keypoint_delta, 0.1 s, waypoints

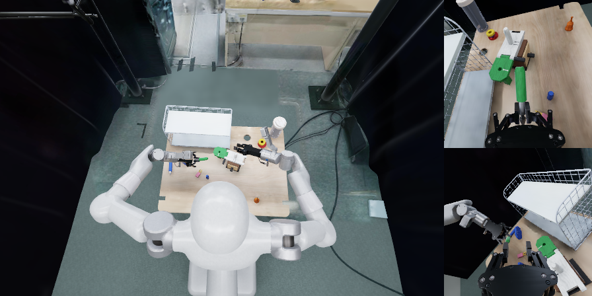R 79 1103 461, -87 28 40, 49 58 66, 32. L -153 1249 442, 77 62 13, 1 19 -98, 10. Camera 1415, -1 92 38, 100 1 0

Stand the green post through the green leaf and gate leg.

R485495508498495496501500502 L576452506517473517512482497
